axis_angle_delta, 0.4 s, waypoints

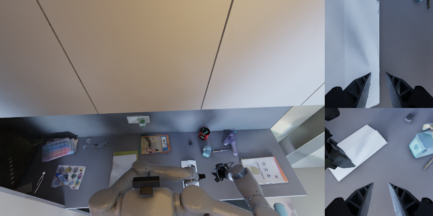R 233 -436 103, 36 36 -86, 71 -71 0, 25. L 210 -328 28, 16 -35 -92, -4 -94 34, 25. Camera -104 -61 1277, 63 -2 -78, -5 -100 -1

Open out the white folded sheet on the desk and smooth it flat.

right position: 0.0 -0.1 0.0; rotation: -0.20 -0.94 0.28 0.9; gripper: 2.6
left position: -0.2 -0.1 -0.4; rotation: -0.17 0.84 -0.51 0.1; gripper: 2.6
